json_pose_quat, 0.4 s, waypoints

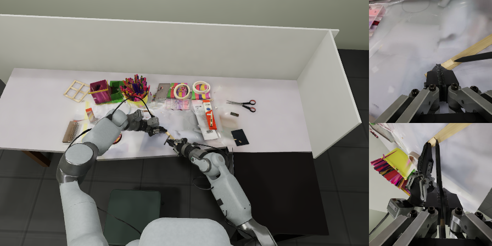R 571 83 75, 53 70 -48, -77 17 -61, 8. L 655 103 12, 20 -68 -70, -96 -27 -1, 0. Camera 37 10 1233, 48 0 -88, 4 -100 2
{"right": {"position": [0.571, 0.083, 0.075], "rotation": [0.508, -0.644, 0.570, 0.039], "gripper": 0.008}, "left": {"position": [0.655, 0.103, 0.012], "rotation": [0.230, 0.733, -0.559, 0.310], "gripper": 0.000}}

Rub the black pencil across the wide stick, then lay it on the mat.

{"right": {"position": [0.575, 0.078, 0.074], "rotation": [0.506, -0.644, 0.573, 0.035], "gripper": 0.000}, "left": {"position": [0.652, 0.104, 0.007], "rotation": [0.231, 0.735, -0.560, 0.304]}}
